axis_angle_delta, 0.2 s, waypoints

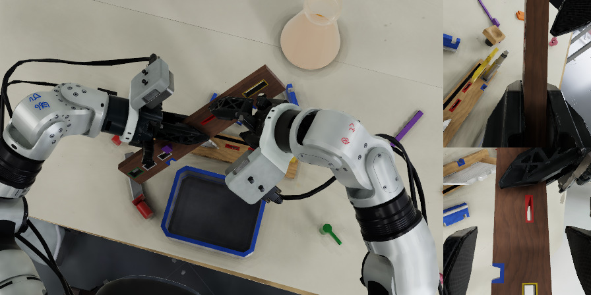R 314 -9 230, 18 69 -70, 21 67 71, 61. L 304 30 184, 8 -93 -36, -80 -28 53, 10. Camera 102 -44 918, 25 6 -97, 22 -98 0

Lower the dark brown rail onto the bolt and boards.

right position: 0.2 1.0 -0.9; rotation: 0.73 0.59 -0.33 0.6; gripper: 6.0
left position: 0.0 0.0 0.0; rotation: -0.61 -0.74 -0.29 0.1; gripper: 0.0
